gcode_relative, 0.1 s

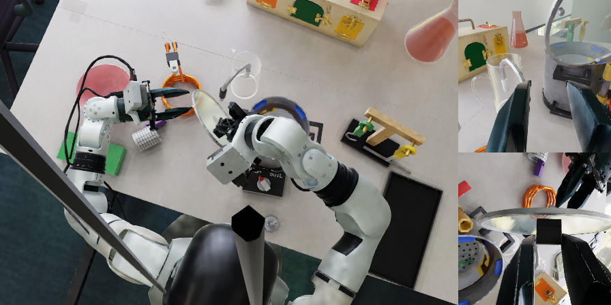R 252 100 243, 10 58 -81, 27 77 58, 18. L 295 206 160, 52 -85 0, -85 -52 0, 29. Camera 87 24 936, 18 7 -98, 38 -92 0

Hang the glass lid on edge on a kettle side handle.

T1 G91 G1 X0.5 Y4.5 Z-3.3 A0.2 B5.3 C-3.4 S0.0
T2 G91 G1 X0.1 Y-0.1 Z0.3 A-0.1 B-0.1 C0.0 S29.7
